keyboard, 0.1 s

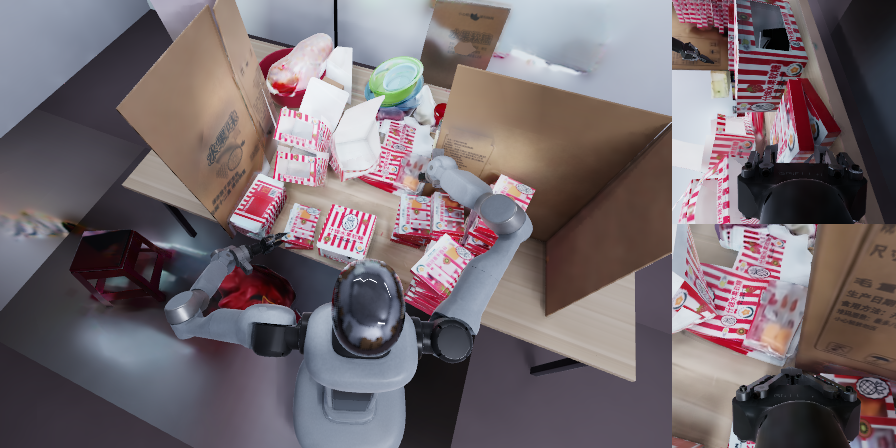R 372 1240 896, 5 89 46, 100 0 -10, 0. L -251 1403 708, 75 35 56, -27 94 -21, 49. Camera 1466, -1 87 48, 100 1 0

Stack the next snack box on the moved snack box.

L> a5 r4 s5 k1 j1 z8
